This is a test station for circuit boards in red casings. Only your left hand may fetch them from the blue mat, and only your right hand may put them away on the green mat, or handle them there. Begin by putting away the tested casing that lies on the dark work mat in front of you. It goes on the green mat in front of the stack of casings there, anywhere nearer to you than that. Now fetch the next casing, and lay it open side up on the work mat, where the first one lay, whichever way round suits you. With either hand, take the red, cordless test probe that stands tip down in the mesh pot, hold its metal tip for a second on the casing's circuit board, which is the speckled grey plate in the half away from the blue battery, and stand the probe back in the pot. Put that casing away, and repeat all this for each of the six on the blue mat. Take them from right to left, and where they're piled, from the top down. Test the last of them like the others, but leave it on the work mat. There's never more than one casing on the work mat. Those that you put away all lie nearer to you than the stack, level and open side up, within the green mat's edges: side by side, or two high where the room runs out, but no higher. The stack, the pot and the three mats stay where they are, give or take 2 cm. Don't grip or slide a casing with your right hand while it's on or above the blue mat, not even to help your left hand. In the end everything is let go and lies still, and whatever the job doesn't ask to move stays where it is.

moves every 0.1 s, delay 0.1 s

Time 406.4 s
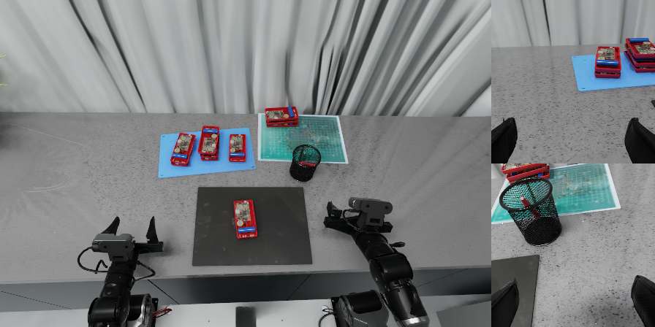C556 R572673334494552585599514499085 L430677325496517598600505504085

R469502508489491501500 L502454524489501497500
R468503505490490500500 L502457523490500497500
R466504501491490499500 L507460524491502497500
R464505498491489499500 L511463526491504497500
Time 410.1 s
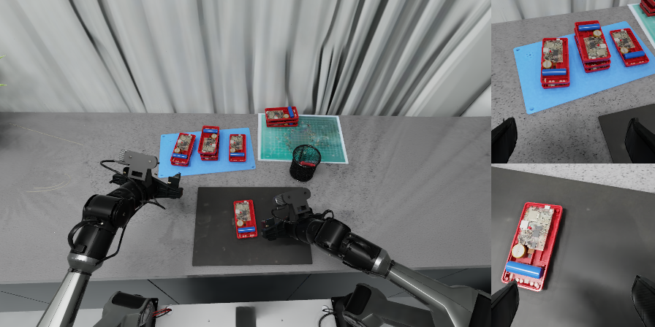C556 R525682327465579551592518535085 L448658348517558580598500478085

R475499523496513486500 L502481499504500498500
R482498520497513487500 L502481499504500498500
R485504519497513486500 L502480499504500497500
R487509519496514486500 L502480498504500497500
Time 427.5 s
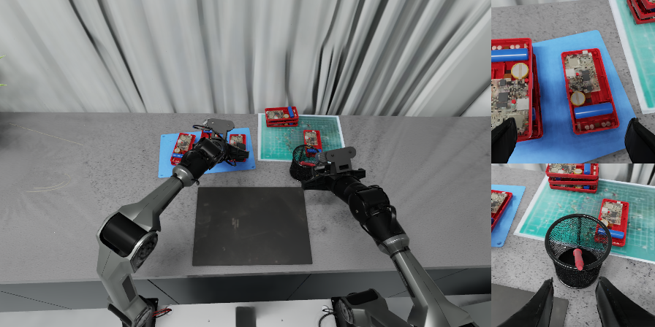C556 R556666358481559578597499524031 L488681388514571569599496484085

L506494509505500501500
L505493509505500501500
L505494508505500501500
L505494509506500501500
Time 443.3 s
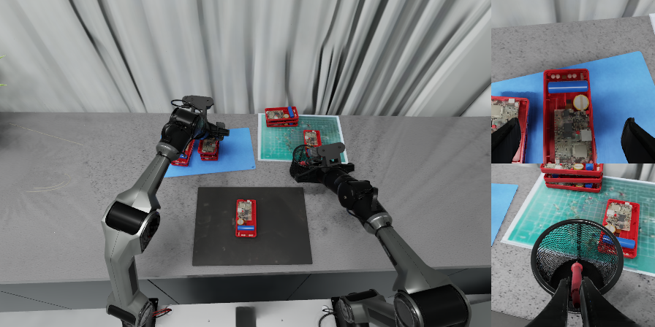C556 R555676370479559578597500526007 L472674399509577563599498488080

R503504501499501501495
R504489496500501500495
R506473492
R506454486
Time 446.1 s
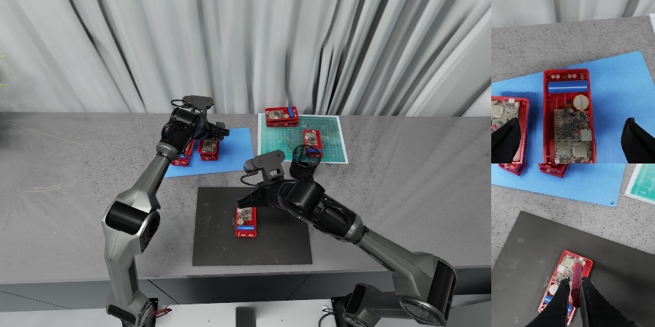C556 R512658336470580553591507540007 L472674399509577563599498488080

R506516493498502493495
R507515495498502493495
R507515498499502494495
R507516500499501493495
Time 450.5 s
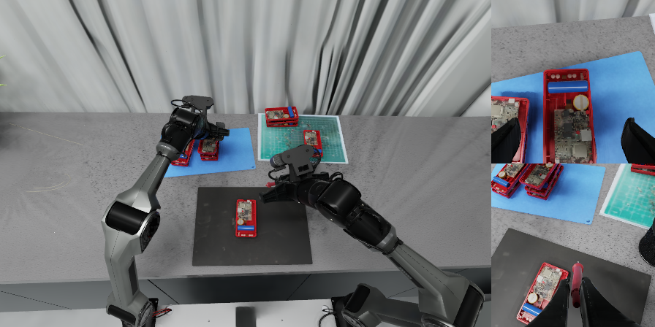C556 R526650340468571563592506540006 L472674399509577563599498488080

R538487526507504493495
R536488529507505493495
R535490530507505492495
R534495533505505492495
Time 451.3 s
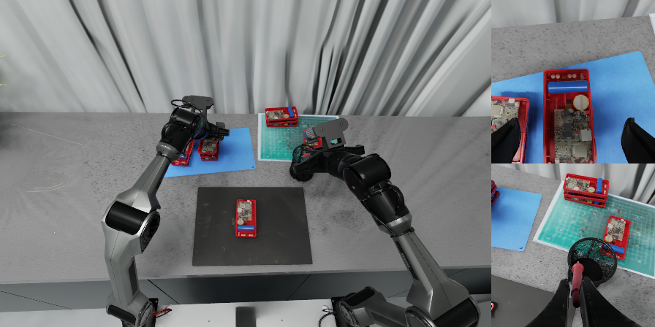C556 R549645358484567573595490529006 L472674399509577563599498488080

R510533524492503494495
R506538521490503494495
R503540520490503495495
R502538517490503495495
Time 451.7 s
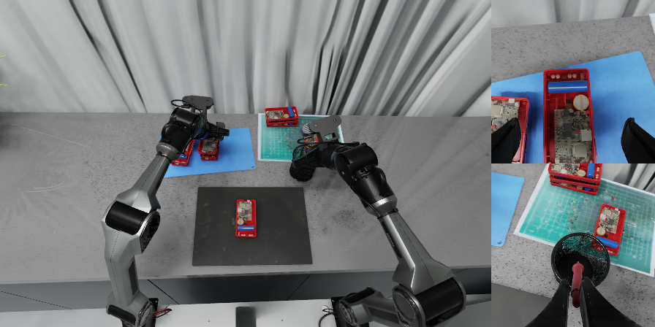C556 R551655366490574567595487528006 L472674399509577563599498488080

R504540513492503495495
R507542510494503495495
R508536506497502496495
R508529503498502497495
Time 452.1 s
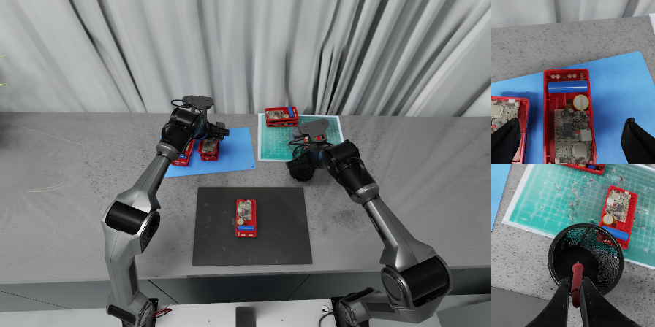C556 R550668370494579561595486528006 L472674399509577563599498488080

R508517501499502498527
R508508500499502498527
R509506499499501498519
R509506498499501498500
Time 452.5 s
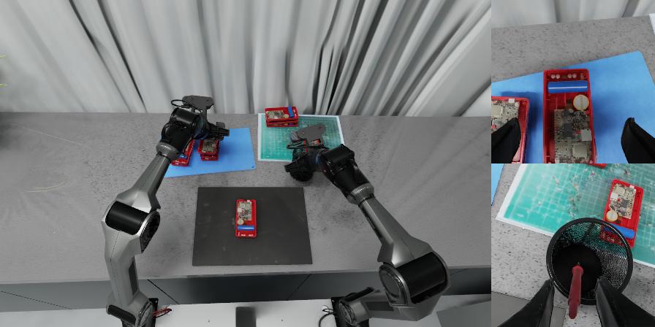C556 R550672371494579561595486527031 L472674399509577563599498488080

R509506498499501497500
R508505497498501497500
R508504497498501498500
R507490489
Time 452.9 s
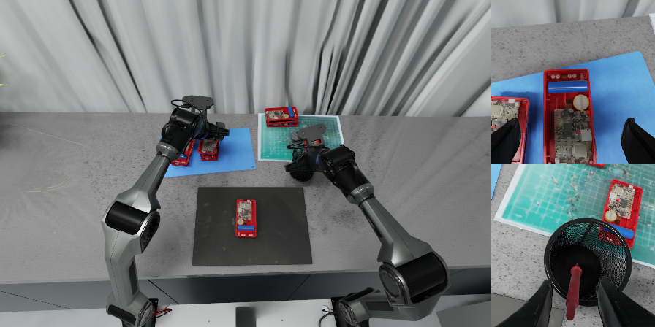C556 R550672371494579561595486527032 L472674399509577563599498488080

R507476481499501498500
R498476470498500498500
R488480462498499499500
R488490467497499499500
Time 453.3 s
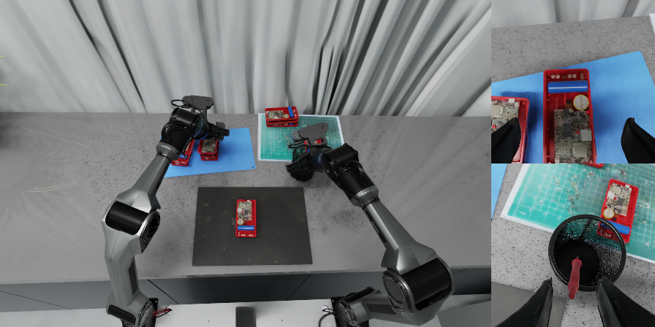C556 R549667367494580560595486527032 L472674399509577563599498488080

R485501471497499499540
R482510472497499500540
R478515471497498500537
R476519471497498500518
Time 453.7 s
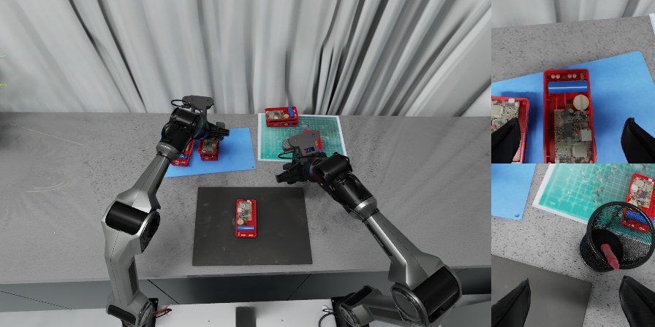C556 R540666358490580558595489531072 L472674399509577563599498488080

R475519473498497500507
R474519475498497501500
R475521477498497501500
R476523478498498500500
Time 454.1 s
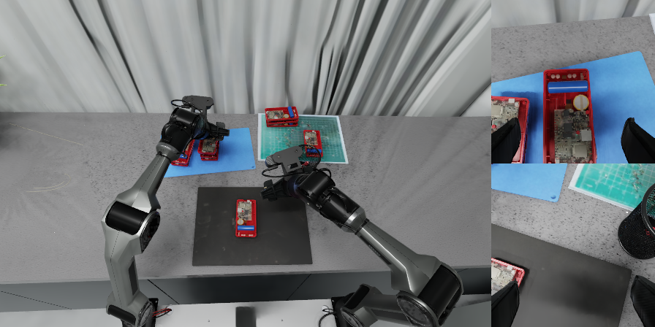C556 R529672349484582556593494536084 L472674399509577563599498488080

R476525478497498499500
R486521485498499498500
R485523485498498498500
R483524484498498498500
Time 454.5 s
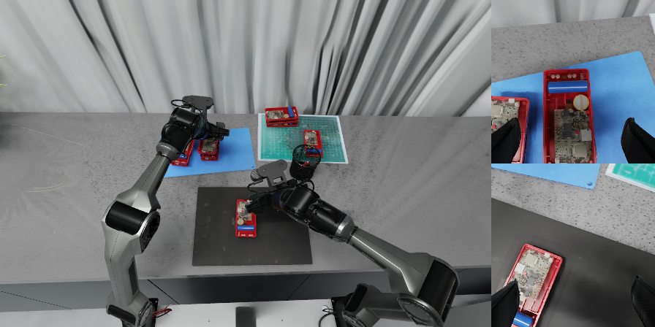C556 R519676342478582553592499539084 L472674399509577563599498488080

R481525483498498498500
R487522487499498497500
R492520490499499496500
R495518492500499496500
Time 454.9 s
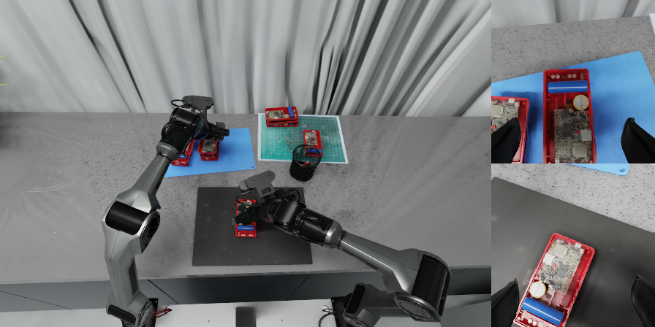C556 R511682337474582551591503542084 L472674399509577563599498488080

R497517492500499496500
R499515493500499496500
R501514495500500495500
R503513497500500495500
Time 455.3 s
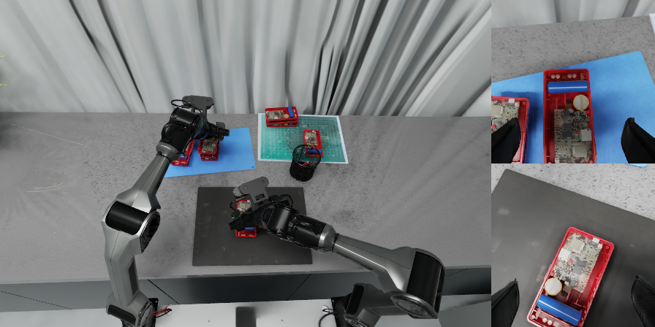C556 R507685334472582550590504543084 L472674399509577563599498488080

R504513498500500495500
R504513498501500495500
R505513497501500495500
R506513498501500495500
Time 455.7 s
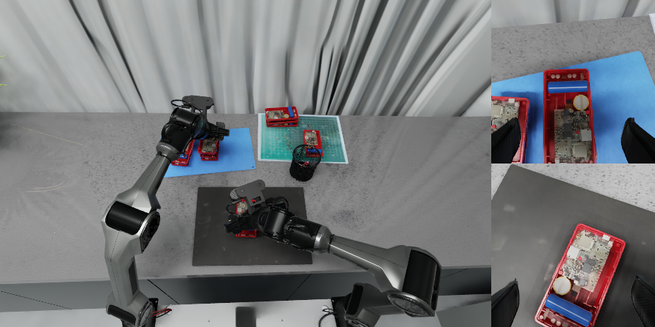C556 R505687333472582549590505543084 L472674399509577563599498488080

R508510500501500494500
R509509501501500494500
R510507501501500494500
R511507501501500494500
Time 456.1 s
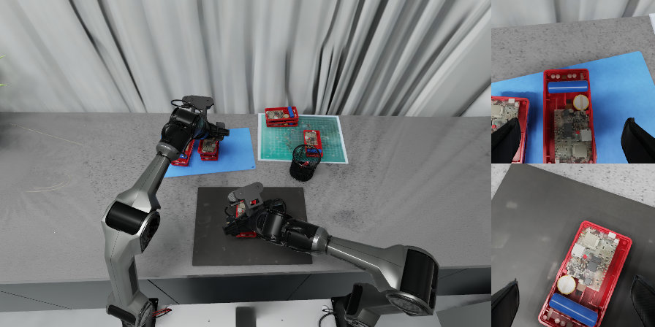C556 R504688332471582549590505543084 L472674399509577563599498488080

R511507501501500494500
R511506501501500494500
R511506501501500494500
R511507501501500494500
R511506501501500495500
R511506501501500495500
R511506501501500494500
R511506501501500494500
R511506501501500494500
R512507504500505493500 L500509504497499500500
R514509507499510492500 L500517509494498501500
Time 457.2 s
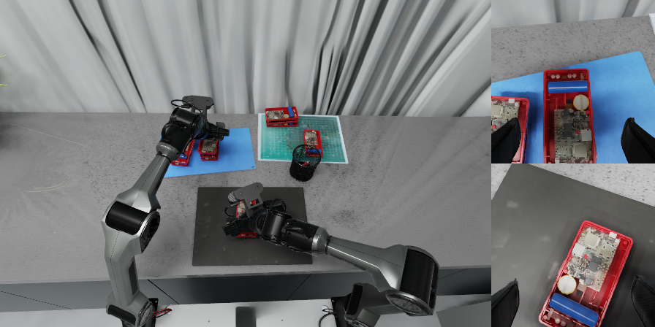C556 R504688332471582549590505543084 L472674400509577563599498488080

R516510509498516491500 L499531512491496503500
R518510510498520490500 L499541512489495505500
R517507507499517490500 L498533507491495504500
R519507507499519490500 L497527503495497503500
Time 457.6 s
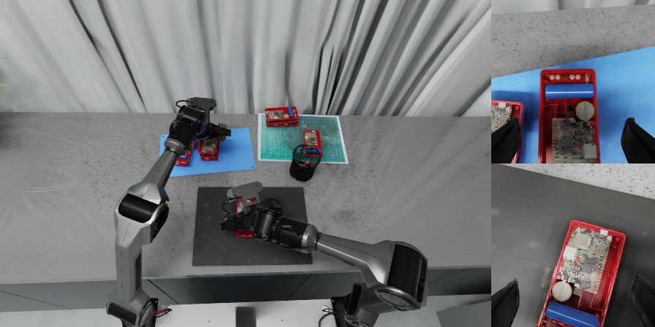C556 R504691334481585550596504529084 L472683404506582557600499492080

R520507507498521489500 L499523500
R521509508498523489500 L499517499
R523509506498523489500 L500514499
R522516505499516490500 L500506498
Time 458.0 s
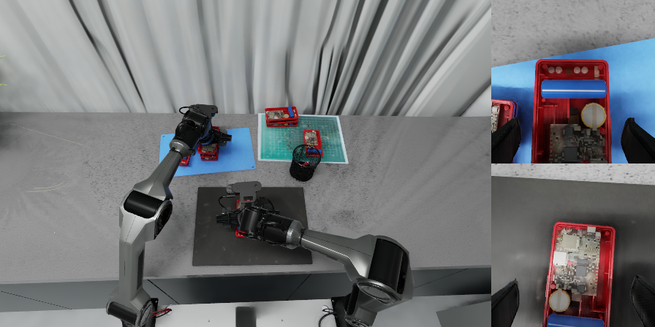C556 R504693335495587549600501509084 L472692404503584554600500493080

R521522504500510490500 L499501498
R520522503501505491500 L499499498
R520520502502503491500 L499498497
R520512502502502491464 L499498497
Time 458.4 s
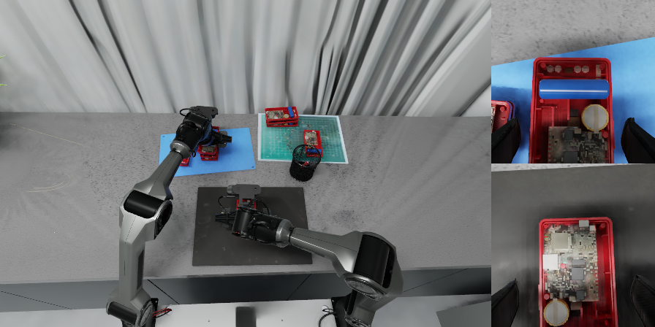C556 R505700336501588547600500499084 L472693405504584554600500493080

R520506502502501491464 L499498497
R520502502502501491478 L499498497
R520501502502501492490 L499498497
R520501502502501492490 L499498497
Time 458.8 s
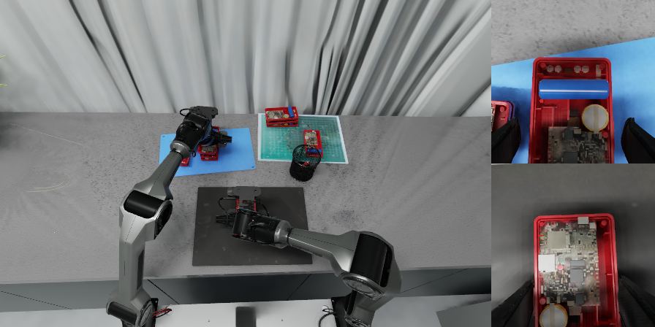C556 R505702336501588547600499499060 L472693405503584554600500493080

R520501502502501491490 L500497498
R521486504502502492490 L501496498
R522472507502502493490 L501497499
R523466508502503494490 L501498499
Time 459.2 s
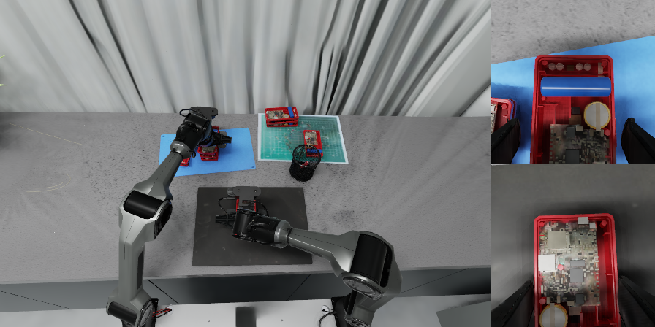C556 R505701336501588547600500499060 L471693404503584554600501494080

R533463515502504494490 L500498499
R541464520501506493490
R546465524501506493490
R546467527501505493490
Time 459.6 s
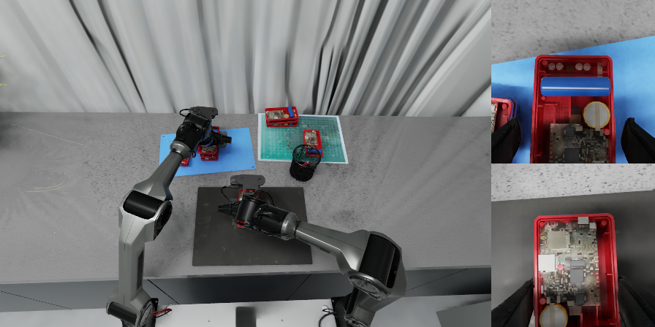C556 R508691341501588548600501497060 L471693404503584554600501494080

R545469529501504494490
R542471530501504495490
R541474531501504495490
R540476532500503495490
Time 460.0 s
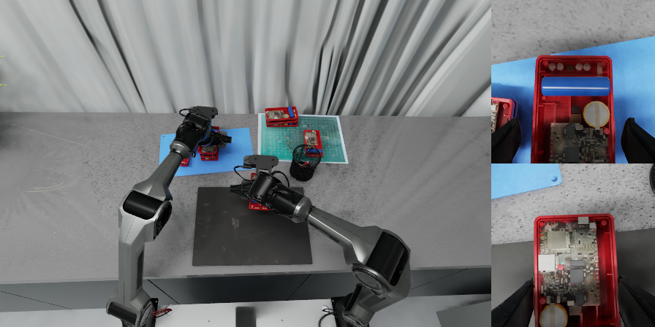C556 R516683351502588548600501494060 L471693404503584554600501494080

R538479532500502495490
R537481532500502496490
R536483532500502496490
R535482532500502496490
